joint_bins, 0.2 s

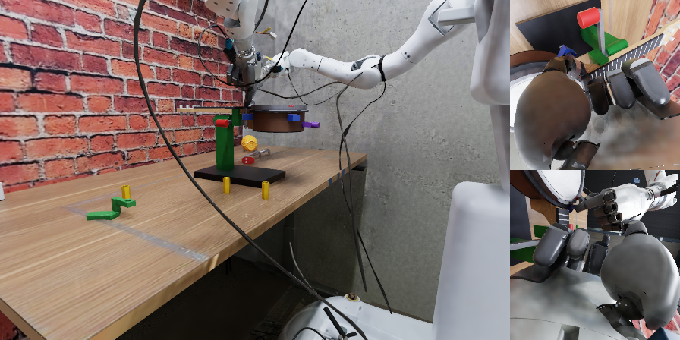R joints -7 -29 -29 -75 27 -36 65, 572 2 352, -66 75 -10, -61 -44 66, 30, tips -66 -143 229, -61 -181 228, -30 -140 134, -6 -137 139, 10 -146 127. L joints -4 61 58 -108 32 -37 -28, 521 87 242, 23 12 -96, 60 -80 4, 11, tips -54 160 214, -54 180 216, -28 153 120, -7 157 116, 12 161 110. Camera 28 820 242, 52 -83 -22, -85 -53 0

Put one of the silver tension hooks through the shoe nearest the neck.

128 128 128 128 128 128 128 85 128 128 128 128 128 128 128 128 128 128 128 128 128 128 128 130 128 129 128 131 128 130 0 128 128 128 128 128 128 128 128 128 128 128 128 128 128 128
